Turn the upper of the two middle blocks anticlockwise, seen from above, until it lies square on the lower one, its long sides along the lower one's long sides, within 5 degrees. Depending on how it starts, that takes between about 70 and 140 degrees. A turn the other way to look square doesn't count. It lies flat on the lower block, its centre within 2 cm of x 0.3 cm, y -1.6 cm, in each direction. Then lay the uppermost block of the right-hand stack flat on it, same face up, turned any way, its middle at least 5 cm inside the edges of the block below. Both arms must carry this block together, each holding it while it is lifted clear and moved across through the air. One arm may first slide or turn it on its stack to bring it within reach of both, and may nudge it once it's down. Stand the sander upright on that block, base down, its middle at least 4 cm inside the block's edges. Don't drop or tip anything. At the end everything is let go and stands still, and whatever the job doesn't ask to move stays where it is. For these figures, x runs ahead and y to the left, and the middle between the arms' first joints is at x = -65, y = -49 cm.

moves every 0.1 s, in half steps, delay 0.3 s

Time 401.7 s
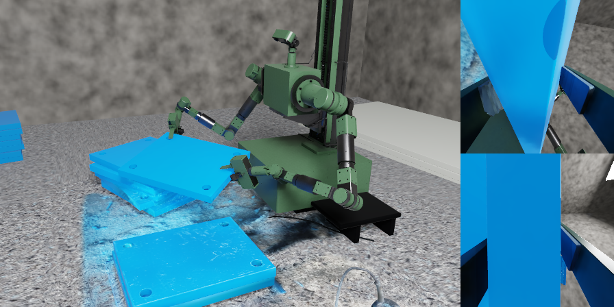C520 R420675765495538408489408463048e497684832 L492689691426531560462408500058e604669587

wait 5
R499498502
R499498504499502497490 L497496501
R501498504 L497496501
R502496507 L497496501
R502496507499504497490 L497496501500500500490
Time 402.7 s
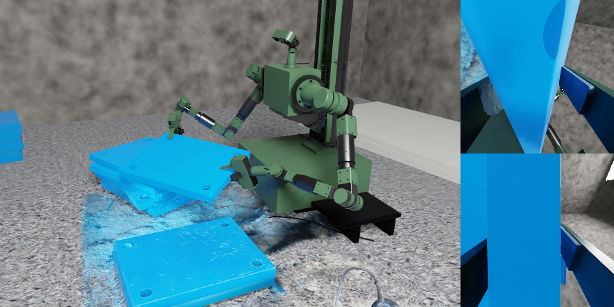C520 R420675765495538407489408463048e497684832 L492689691426531559462408500058e604670588

R501496509 L495496502
R502496511 L494496504500502500490
R502494511501504498490 L496494505
R504494512 L497494503e498506506
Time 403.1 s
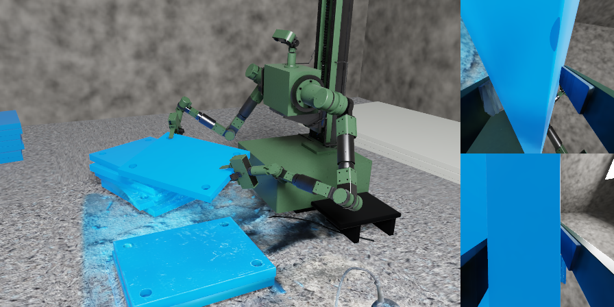C520 R420675766494537407489408464048e498685833 L491689692426531559462407501058e603670588

R503496514499504497490 L496496505e499506508
R503494514499506497490 L495496507501502498490
R503494514 L494494504
R505494515 L494494504e493500502
